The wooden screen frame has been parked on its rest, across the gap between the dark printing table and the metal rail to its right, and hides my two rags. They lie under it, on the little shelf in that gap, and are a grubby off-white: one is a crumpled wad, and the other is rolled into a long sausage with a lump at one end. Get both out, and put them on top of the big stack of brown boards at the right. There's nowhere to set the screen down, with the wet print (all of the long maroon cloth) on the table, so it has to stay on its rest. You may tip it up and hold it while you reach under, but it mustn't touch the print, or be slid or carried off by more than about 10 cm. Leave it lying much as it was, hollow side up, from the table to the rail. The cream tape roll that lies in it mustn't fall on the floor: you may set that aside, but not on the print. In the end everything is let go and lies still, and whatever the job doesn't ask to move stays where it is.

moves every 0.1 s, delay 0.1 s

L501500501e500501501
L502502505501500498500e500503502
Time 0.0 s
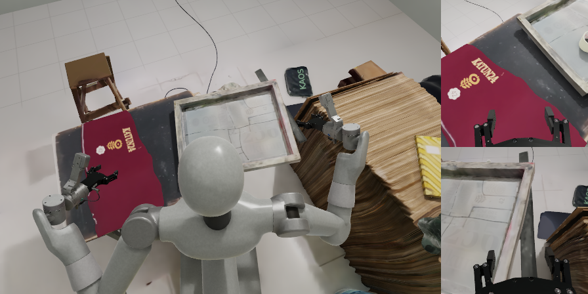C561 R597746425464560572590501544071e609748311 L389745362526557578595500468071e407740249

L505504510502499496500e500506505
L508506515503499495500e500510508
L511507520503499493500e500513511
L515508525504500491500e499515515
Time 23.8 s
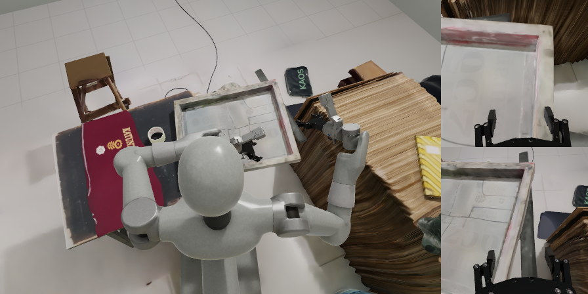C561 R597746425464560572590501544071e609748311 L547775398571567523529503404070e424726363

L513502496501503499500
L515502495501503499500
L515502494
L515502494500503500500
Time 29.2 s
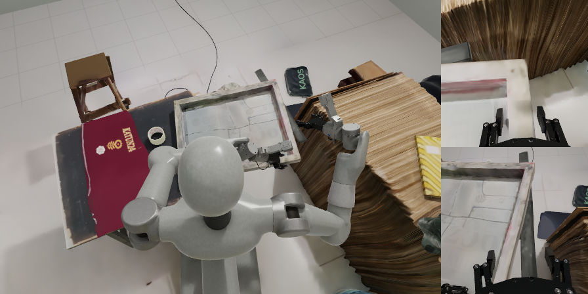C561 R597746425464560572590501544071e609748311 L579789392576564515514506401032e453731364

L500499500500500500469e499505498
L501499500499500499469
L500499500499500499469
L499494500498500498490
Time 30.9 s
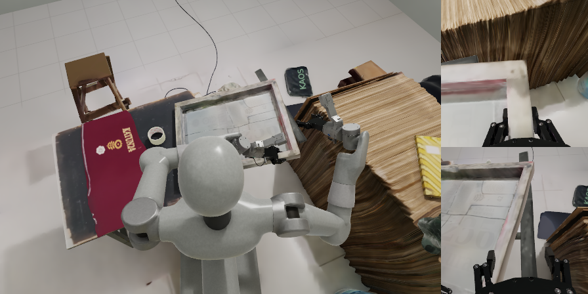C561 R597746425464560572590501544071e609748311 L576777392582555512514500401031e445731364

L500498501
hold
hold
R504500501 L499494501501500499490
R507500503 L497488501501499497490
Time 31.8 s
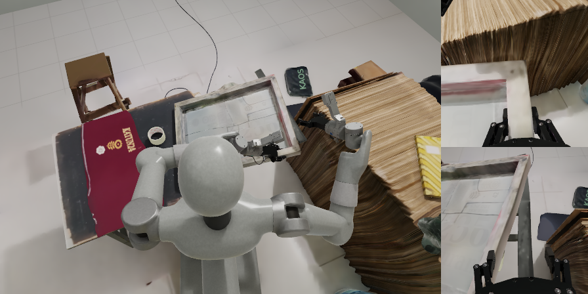C561 R600746426464559572590501544071e611746310 L574770393586550514515501401031e441731364

R505502501 L495486501502499496490
R505501502 L494487500502499496490
R504501502 L495490500501499497490
R503500501e506492497 L495490500501500497490
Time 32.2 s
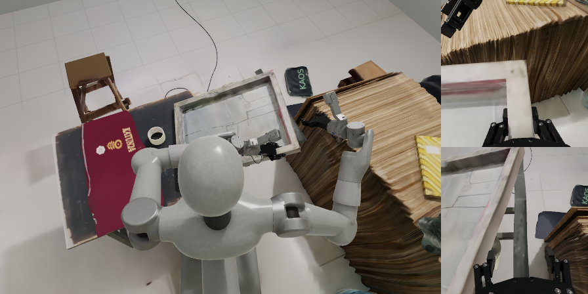C561 R602747427465560572590501543071e613744310 L572764393588544516516503401031e437731364

R502499501e506492496 L494489500501500497490
R504502500 L493488500501499497490
R502502501 L493487500501499496490
R502502501 L493487500501500496490
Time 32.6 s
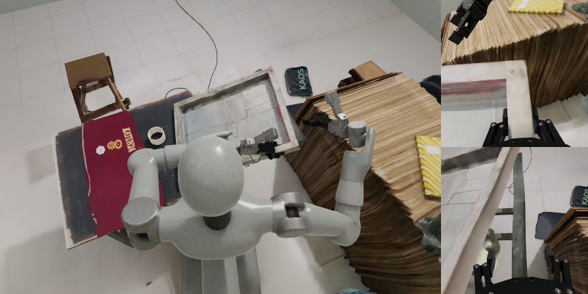C561 R603746427464559572590501544071e614742309 L570759392590540517517504401031e433731363

R503501501 L493488500501500496490
L496493500
L495494500500499498490
Re504494497 L494491500
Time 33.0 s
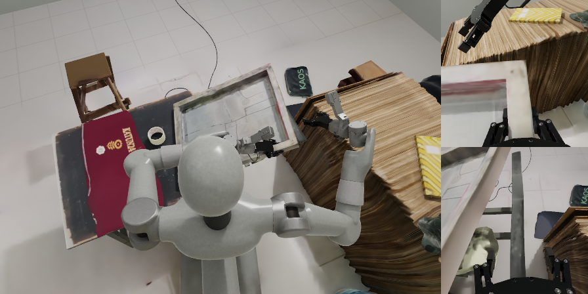C561 R604747427465560572590501543071e614741309 L568755392592536517517504402031e430731363

Re504493496 L493490500500500497490
R501502499 L494491500
L494491500500500498490
L494492500500499498490
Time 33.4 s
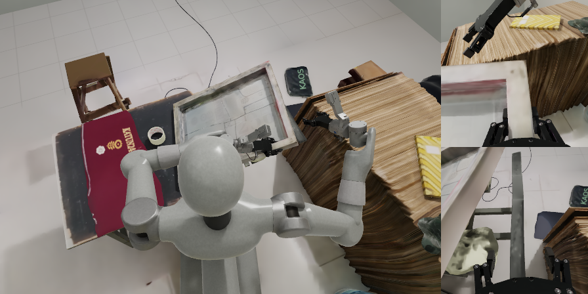C561 R604746428465560572590500544071e615740309 L566751392593533517517504402031e428731362

L495493500
L496494500500500498490
L496495500
L496495500500500498490
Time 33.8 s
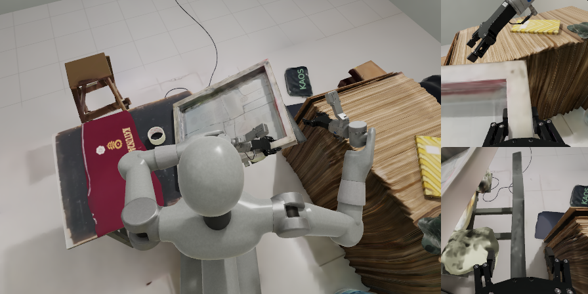C561 R604746427464560572590501544071e615740308 L564747392594530517517503402031e425731362

Re504494497 L497497500
Re504493496 L497497501
L497497500500499499490
L497497500
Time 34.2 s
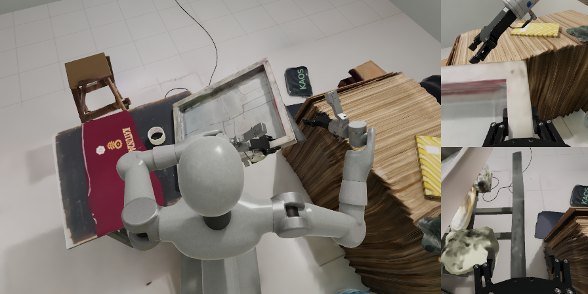C561 R604747427465560572590501544071e616739308 L563746391594528518517504402031e424731361

L497498500
L497498500
L498498500500500499490
L498498501
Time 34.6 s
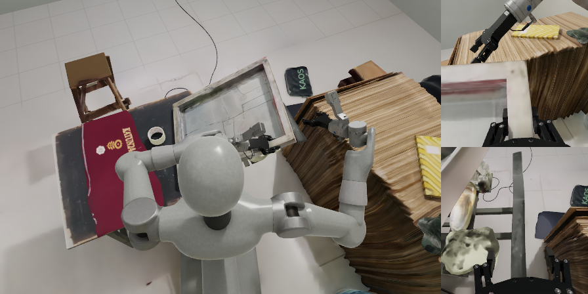C561 R603747427464560572590501544071e616738308 L562744391594527518518503402031e423731361

L498498501
Re504493497 L498499500
Re504493496 L497499500500500499490
R502501499 L497498500
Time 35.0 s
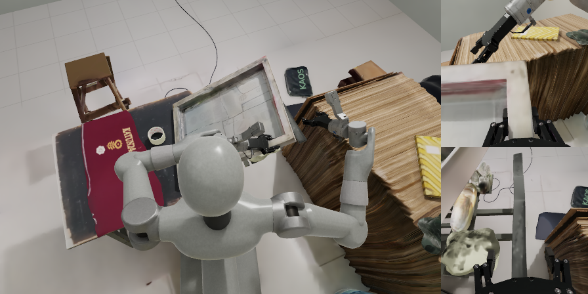C561 R603747427464560572590501544071e617737307 L562743391595526518518504402031e422731361

L498498500
L498498500
L497498500500500499490
L498499501
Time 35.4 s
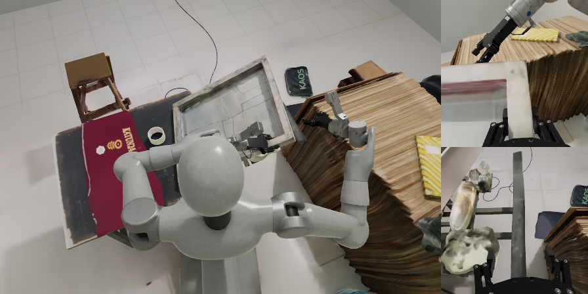C561 R603746427464560572590501544071e617737307 L561742391595525518518503402031e421731360

hold
Re503495498
Re502496498
hold
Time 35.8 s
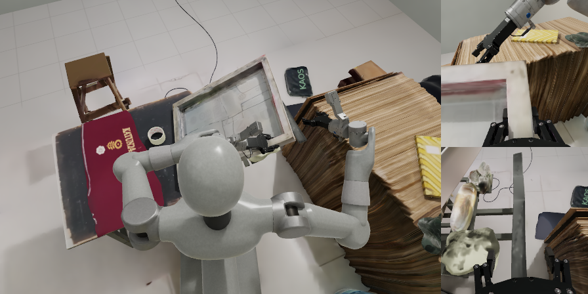C561 R604746427464560572590501544071e618736306 L561742391595525518517504402031e421731360

hold
hold
hold
hold
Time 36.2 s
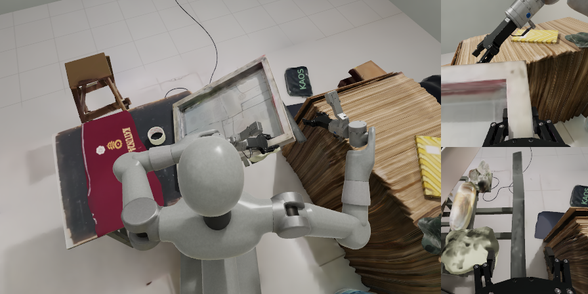C561 R603746427464560572590501544071e618736306 L561742391595525518517503402031e421731360

hold
L492490499500500497490
L485479498501500494490
L474466498501499491490
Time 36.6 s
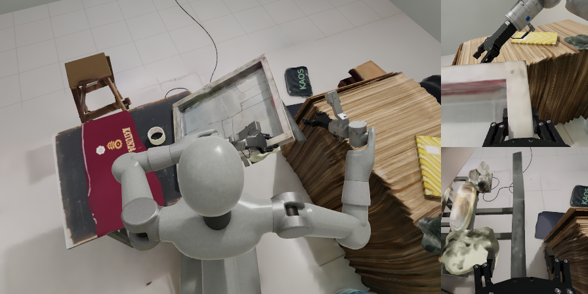C561 R603746427464560572590501544071e618736306 L558738391596520518517503402031e417731358

L467458497501499489490
L461456497502499487490
L459458496502500487490
L457461495502500488490
